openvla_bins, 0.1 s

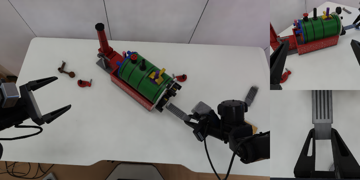R 204 111 656, -52 -11 85, 66 -69 31, 25. L -213 10 489, 84 -43 33, 53 78 -33, 97. Camera 729, 0 -39 -92

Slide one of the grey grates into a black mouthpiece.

128 128 128 128 128 128 0 128 128 128 128 128 128 254
